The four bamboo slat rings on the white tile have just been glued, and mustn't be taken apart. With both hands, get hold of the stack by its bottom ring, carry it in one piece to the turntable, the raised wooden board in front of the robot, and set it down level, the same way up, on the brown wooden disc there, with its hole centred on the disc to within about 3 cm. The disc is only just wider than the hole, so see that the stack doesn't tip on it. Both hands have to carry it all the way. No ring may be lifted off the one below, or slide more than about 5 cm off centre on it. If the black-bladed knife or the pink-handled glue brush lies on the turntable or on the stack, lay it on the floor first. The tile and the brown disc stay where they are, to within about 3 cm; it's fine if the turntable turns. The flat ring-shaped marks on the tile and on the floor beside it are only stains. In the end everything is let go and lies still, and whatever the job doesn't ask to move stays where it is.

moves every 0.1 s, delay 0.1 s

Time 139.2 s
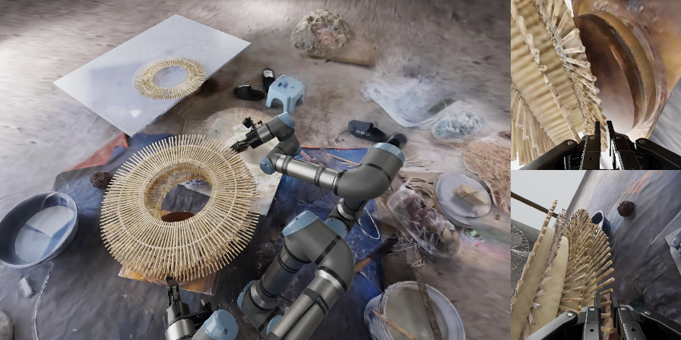C556 R462719416413538469518583553016 L425719288454541579485584448011

R490498475 L497500476
R490498475500498500490 L497500475
R490498475 L497500475500499499490
R492498480 L497500480
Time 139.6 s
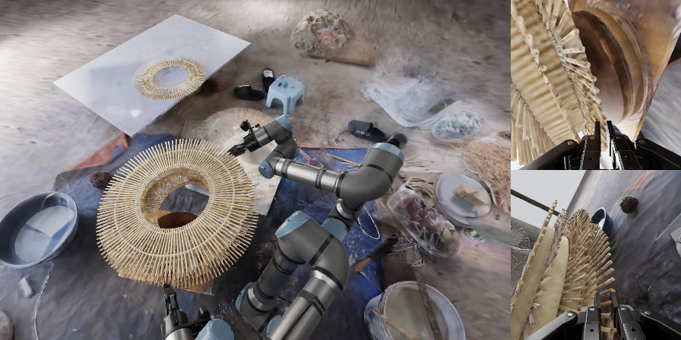C556 R459719410414539468517583553016 L424719282454541578486584447011

R493499480 L497501481
R493499480501498501490 L497501480
R493499478 L497502479501499499490
R492499477 L497502477
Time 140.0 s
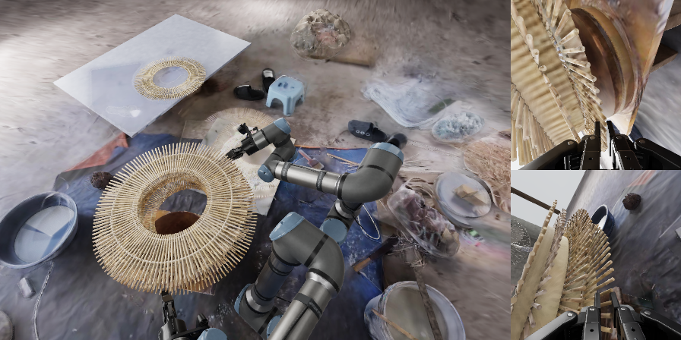C556 R457719406414539467517583553016 L423719277453542578486584447011

R492500476 L496502476
R492500475 L496502476
R491500475 L496502476500499500490
R491500475500499500490 L496502476
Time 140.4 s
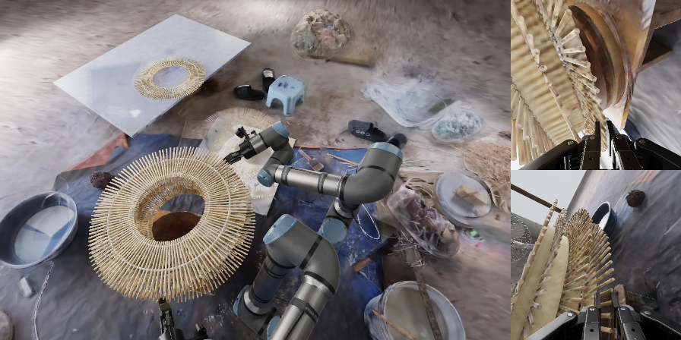C556 R455720400414539466516583554016 L422720271452541578487584447011

R493499480 L497501481
R494502480 L497504481
R494504481 L497506482
R494506479 L497508481
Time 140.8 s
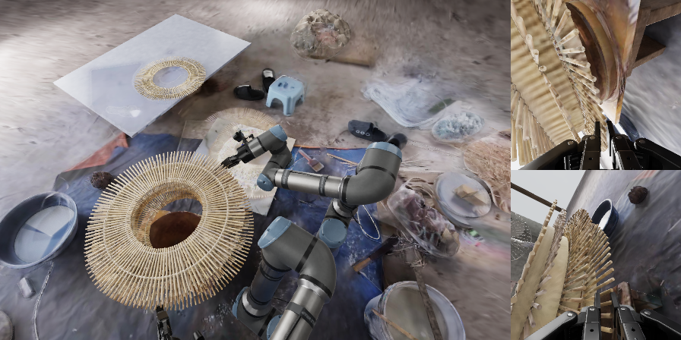C556 R454720395414539466516583554016 L422720266451541577487584447011

R494508478500499501490 L496510480
R494508478 L496511479501499499490
R494509478 L496511479
R494508479 L496510480
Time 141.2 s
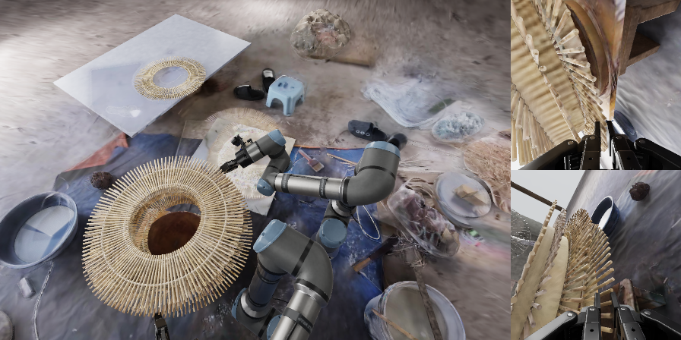C556 R452723391415539465516583554016 L421723261451541577487584447011

R495507480 L497510482
R495507482 L497509483
R497504486 L498507488
R497505489 L498508490
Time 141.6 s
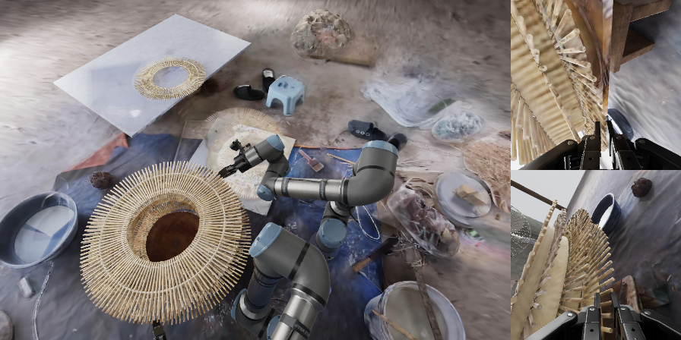C556 R451725386415539465516583554016 L420725257451541577488584447011

R498506490 L499508492
R498506491 L499509493
R498506492 L499509494
R498507493 L499509494
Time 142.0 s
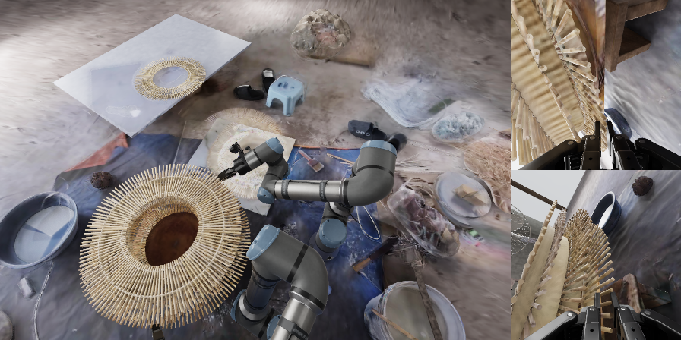C556 R450726385414538465515583554016 L419726255451541577488584447011

R498507493 L499509495
R499507494 L500509495
R499507494 L500508496
R499506495 L500507497
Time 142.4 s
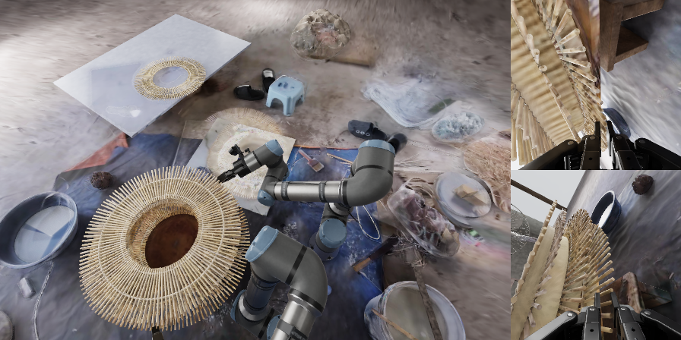C556 R450728383414538465515583554016 L419728254451541577488584447011

R499505496 L500507498
R500505497 L500507499
R500505498 L501507500
R500505499 L501507500
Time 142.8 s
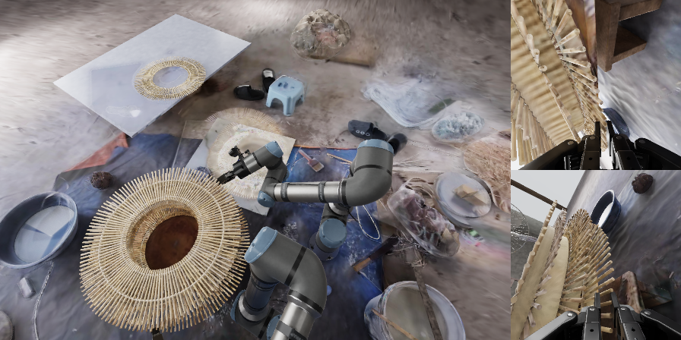C556 R450729382414538465515583554016 L419730253451541577488584447011

R500504499 L501506501
R500504499 L501506501
R500504499 L501505501
R500504499 L501505501
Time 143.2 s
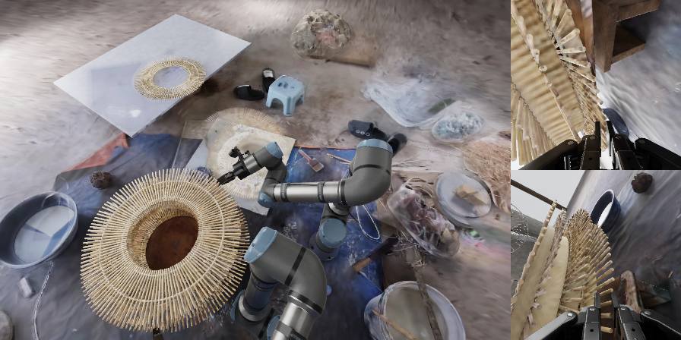C556 R450730382414538465515583554016 L419731253451541577488584447011

R500504499 L501505500
R500503499 L501505500
R501503499 L501505500
R501503499 L501505501
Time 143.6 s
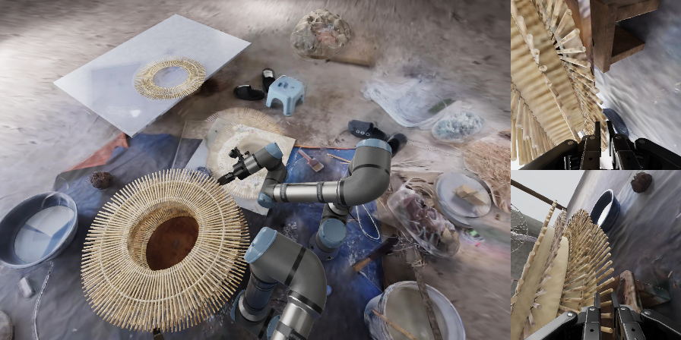C556 R450731382414538465515583554016 L419731253451541577488584447011

R501503499 L501505501
R501504499 L501505501
R500504499 L501505501
R500503499 L501504501
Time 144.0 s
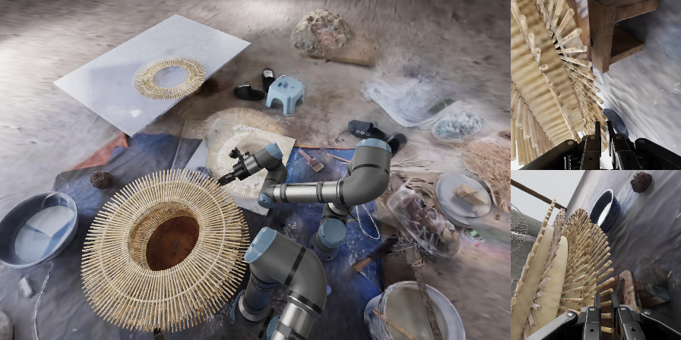C556 R450732382414538465515583554015 L419732253451541577488584447010

R500502499 L501503501
L501502501
L501502501
L501502501
L501502501
L501502501
L501502501
L501501501
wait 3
L501501501
L500502499
R501501500 L499502497
R501502500500499500514 L499503496500500499514
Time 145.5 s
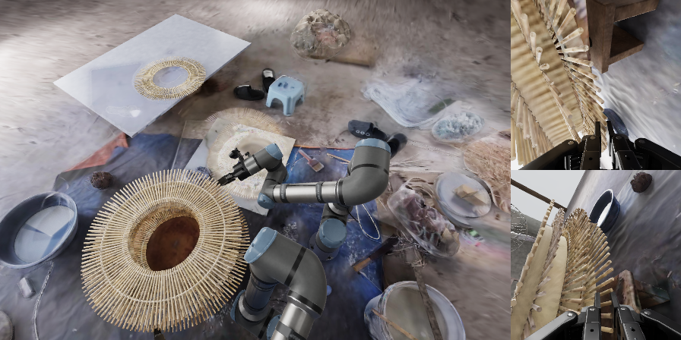C556 R450732382414538465515583554015 L419733253450541577488584447010

R501502500500499500507 L499503496500500499508
R502502501500499500507 L500502495500500499508
R503501502500500499507 L501501495500500499508
R507499504 L504498492
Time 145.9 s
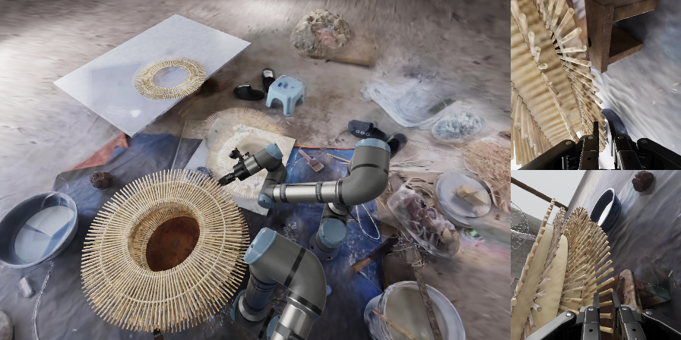C556 R450733382415538464514583554024 L418733252451541576488584447020

R510496506 L506496490
R514492507 L508493487
R517491508 L510491485
R519490509 L511490483
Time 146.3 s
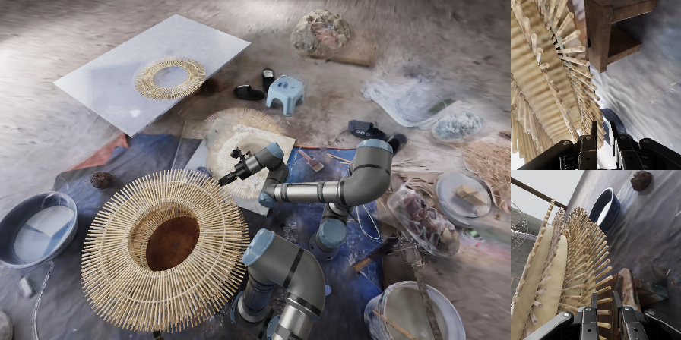C556 R452732383415538464515583554022 L419732250451542576488584447018

R521490509 L512490482
R521489510 L512489481
R521489509 L512489482
R517491508 L509491485
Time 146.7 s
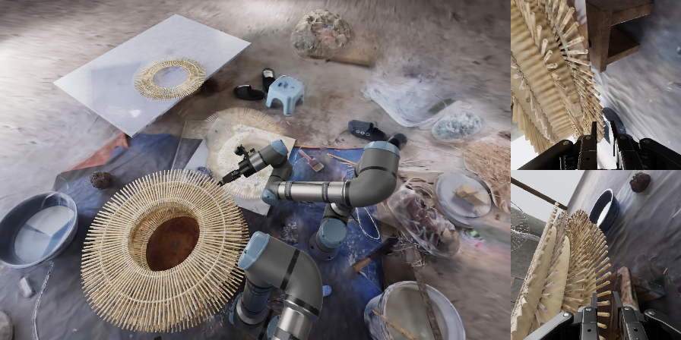C556 R457729385415538464515583554022 L422730245451542576488584447018

R517490508500500500522 L509491486501501500526
R517490508500500500522 L509490485501501500526
R518488508500500500522 L510489484501501500526
R516489507500500500522 L509490486501500500526
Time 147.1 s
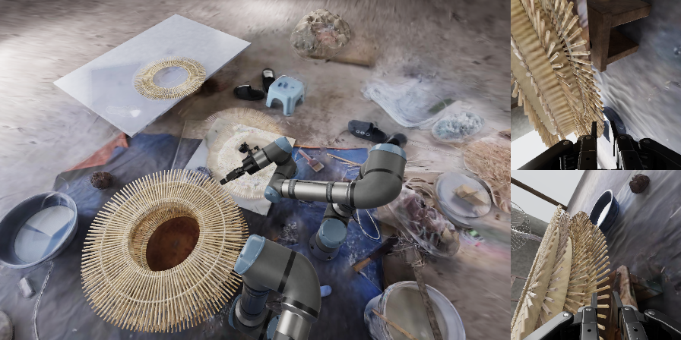C556 R461727387415539464515583554034 L424727242451541577488584447030

R516487507500500501540 L509488486500500499540
R516486507500500501540 L509487486500500499540
R516484507500500501540 L510485486500500499540
R517483508500501500540 L510484485501500499540
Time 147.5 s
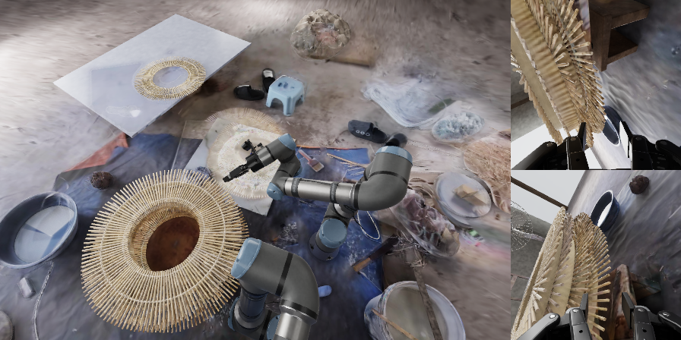C556 R465724388415538464514583554056 L427724239451542576488584447056

R517483508500501500532 L510484485501500500531
R513486506500501500516 L508488489501500500515
R509490505 L505492492
R505494503 L503495496
